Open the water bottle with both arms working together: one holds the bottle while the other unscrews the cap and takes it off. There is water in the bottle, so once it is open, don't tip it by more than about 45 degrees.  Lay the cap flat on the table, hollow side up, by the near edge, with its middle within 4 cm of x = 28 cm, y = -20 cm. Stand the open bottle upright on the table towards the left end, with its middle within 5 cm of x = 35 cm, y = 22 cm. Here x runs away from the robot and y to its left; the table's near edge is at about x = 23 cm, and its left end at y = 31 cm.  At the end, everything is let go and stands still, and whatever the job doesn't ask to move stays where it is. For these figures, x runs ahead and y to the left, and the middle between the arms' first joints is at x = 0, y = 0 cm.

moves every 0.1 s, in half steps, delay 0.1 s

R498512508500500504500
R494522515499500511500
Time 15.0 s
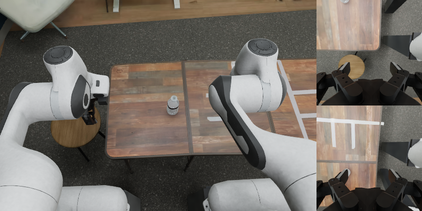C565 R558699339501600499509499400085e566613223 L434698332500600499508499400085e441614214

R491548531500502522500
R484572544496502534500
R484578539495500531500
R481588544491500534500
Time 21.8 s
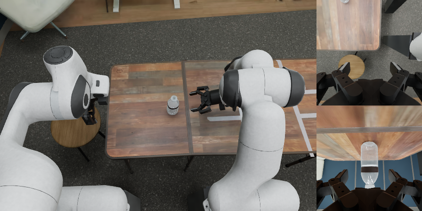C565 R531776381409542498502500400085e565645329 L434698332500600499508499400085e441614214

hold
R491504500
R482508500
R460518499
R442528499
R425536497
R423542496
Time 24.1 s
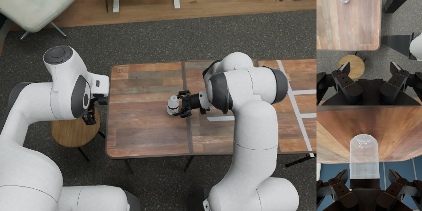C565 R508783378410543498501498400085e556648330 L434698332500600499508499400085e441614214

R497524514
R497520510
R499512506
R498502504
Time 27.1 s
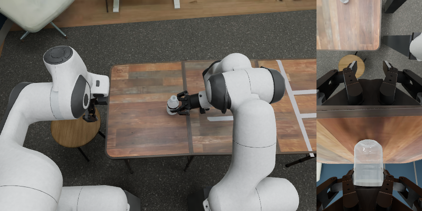C565 R507786380409542499502500400050e556650332 L434698332500600499508499400056e441614214

R500504500500498500460
hold
hold
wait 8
R497488501
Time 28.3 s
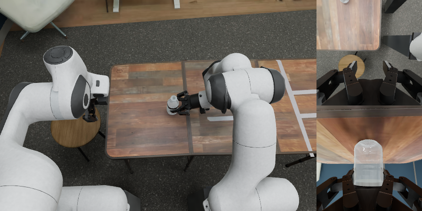C565 R507786380410543498502500400050e556650332 L434698332500600499508499400056e441614214

R496474500
R477452488 L502508501500504500500
R459432479 L503514504500510500500
R450424474 L503518504500512500500
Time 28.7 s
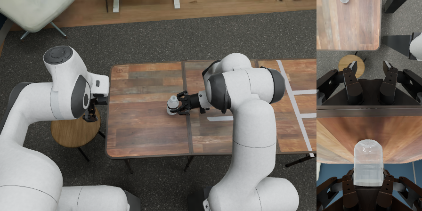C565 R507785379409542497503501400050e555649331 L434698332500600499507499400056e441614214

R431428459 L506532505500520500500
R419442451 L507546508500528500500
R412456445496508498490 L508556511500534500500
R407468440496508498490 L510564512500538500500
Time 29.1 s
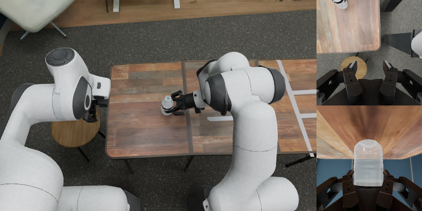C565 R496780375409541495505501400050e552645328 L435702333501600500497500400056e440613215

R408474438499508497490 L507566513499538502500
R412476443499508497490 L505568512499540502500
R414476444502506496490 L505566512499540502500
R416474445504506497490 L505566512499542502500
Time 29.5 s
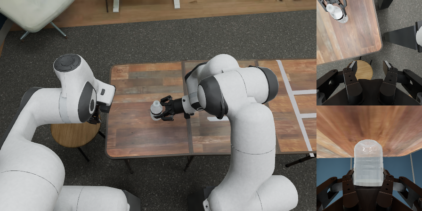C565 R482780367409541495505498400050e547644326 L436710334501600500479500402056e438611219

R418472446504506497490 L504566513499542502500
R419472444504506497490 L504566513499542502500
R419472444504506497490 L505566512499542502500
R419474444504506497490 L505566512498540504500
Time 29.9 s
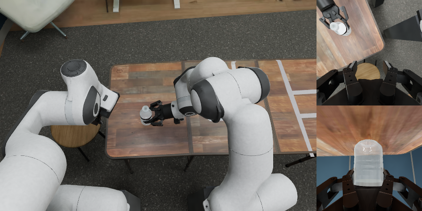C565 R469780360409541495504498400050e541643324 L438718336501600500460501408056e436609225

R420474442504506497490 L505566512498540504500
R420476442505504496490 L507566513499542502500
R421478443503504495490 L507566513499542502500
R421482443502504496490 L505568512499542502500
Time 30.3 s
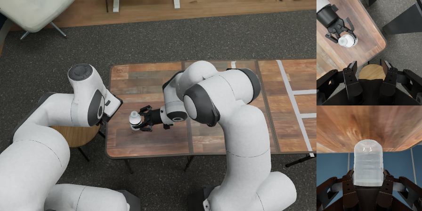C565 R456780352409541496504499400050e536643322 L439726338501600500443501418056e435607233

R420486445502504496490 L505568512499542502500
R422490450504504497490 L506566510499542502500
R436508462504506497490 L506572510499544502500
R450524474504506497490 L507572513501546503500
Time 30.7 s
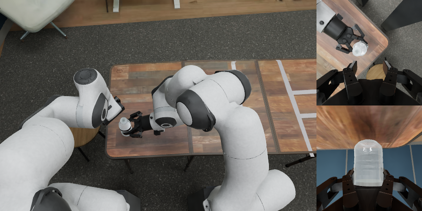C565 R445779344409541495504499400050e531643320 L440734339502600500428501430056e434606241

R466532487504506497490 L506566510500540504500
R479532498502506496490 L504560509498536504500
R487526504501506498490 L503552506498532504500
R490516506501506498490 L501544507499528502500
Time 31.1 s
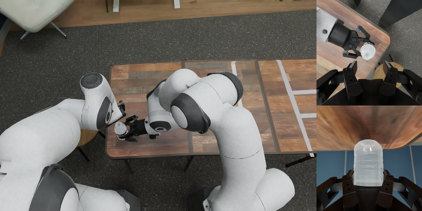C565 R442783341409542495504499400050e528646320 L442742340501600500417500444056e435605250

R490508506503506499490 L500538509501524503500
R491504504503506499490 L500532509501520503500
R491500504503506499490 L501526507499516502500
R491504504 L501526507499516502500
